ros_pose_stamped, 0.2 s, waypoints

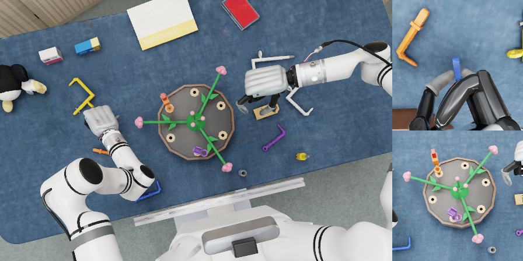R 317 -150 203, -75 28 -60, 32 95 5, 33, tips -22 99 119, -38 128 139, -30 83 79, -44 83 63, -60 81 54. L 407 303 38, 2 -9 -100, 96 27 -1, 10, tips 14 101 113, 42 113 137, 32 81 77, 43 81 61, 56 86 48. Camera 225 42 1008, 10 -2 -99, -24 -97 0
right_pose: {position: {x: 0.3173, y: -0.1501, z: 0.2028}, orientation: {x: -0.134, y: -0.885, z: -0.093, w: 0.435}}
right_gripper: {position: 0.0331}
right_thumb: {thumb_x: -0.0217, thumb_y: 0.0992, thumb_z: 0.1185}
right_index: {index_x: -0.0375, index_y: 0.1280, index_z: 0.1391}
right_middle: {middle_x: -0.0305, middle_y: 0.0827, middle_z: 0.0791}
right_ring: {ring_x: -0.0442, ring_y: 0.0834, ring_z: 0.0632}
right_little: {little_x: -0.0602, little_y: 0.0810, little_z: 0.0540}
left_pose: {position: {x: 0.4075, y: 0.3033, z: 0.0381}, orientation: {x: 0.604, y: 0.796, z: -0.031, w: 0.036}}
left_gripper: {position: 0.0096}
left_thumb: {thumb_x: 0.0143, thumb_y: 0.1012, thumb_z: 0.1134}
left_index: {index_x: 0.0415, index_y: 0.1130, index_z: 0.1367}
left_middle: {middle_x: 0.0316, middle_y: 0.0805, middle_z: 0.0767}
left_ring: {ring_x: 0.0428, ring_y: 0.0807, ring_z: 0.0613}
left_little: {little_x: 0.0560, little_y: 0.0860, little_z: 0.0483}

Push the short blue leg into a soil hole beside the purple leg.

right_pose: {position: {x: 0.3180, y: -0.1509, z: 0.2020}, orientation: {x: -0.133, y: -0.885, z: -0.093, w: 0.436}}
right_gripper: {position: 0.0392}
right_thumb: {thumb_x: -0.0214, thumb_y: 0.1000, thumb_z: 0.1175}
right_index: {index_x: -0.0375, index_y: 0.1266, index_z: 0.1388}
left_pose: {position: {x: 0.4104, y: 0.3067, z: 0.0741}, orientation: {x: 0.589, y: 0.774, z: -0.138, w: 0.186}}
left_gripper: {position: 0.0000}
left_thumb: {thumb_x: 0.0145, thumb_y: 0.1009, thumb_z: 0.1140}
left_index: {index_x: 0.0415, index_y: 0.1127, index_z: 0.1366}
